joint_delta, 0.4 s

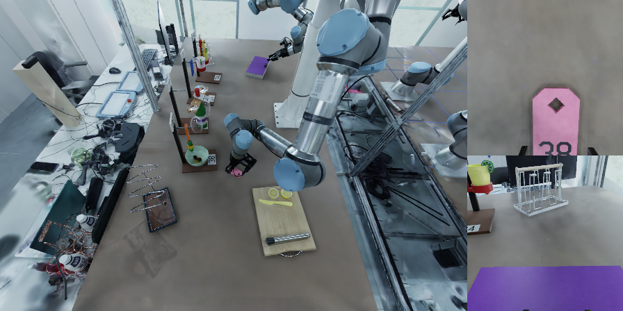R joints -48 -126 134 -141 48 196, 144 -590 118, 82 -26 -52, -30 -95 0, 54. L joints -41 -107 -97 64 112 -30, 414 484 27, 17 -11 -98, 55 83 0, 60. Camera 403 1107 996, 1 -59 -80, -100 -4 2

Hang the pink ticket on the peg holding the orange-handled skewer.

R500500500500500500499 L505496510490496498501
